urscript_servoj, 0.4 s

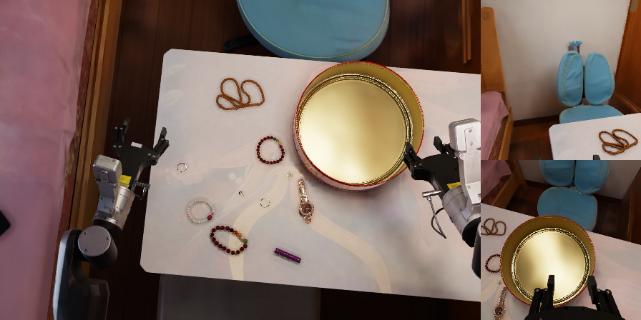R joints -6 68 18 -126 98 61 -29, 442 -293 262, 70 22 -68, 29 -96 0, 45. L joints 20 12 -2 -120 -12 25 -7, 452 229 134, 94 -17 -28, -17 -99 4, 69. Camera 216 14 1303, 16 2 -99, 10 -100 0
servoj([-0.1019, 1.1908, 0.3158, -2.2070, 1.7141, 1.0686, -0.5041]) # right
rq_move(90) # right
servoj([0.3572, 0.2094, -0.0400, -2.0950, -0.2153, 0.4382, -0.1304]) # left
rq_move(0) # left

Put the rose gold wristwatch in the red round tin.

servoj([0.2290, 1.3918, -0.1273, -2.2611, 2.0720, 0.9423, -0.7790]) # right
rq_move(93) # right
servoj([0.3986, 0.2379, -0.1057, -2.1231, -0.2516, 0.4361, -0.1689]) # left
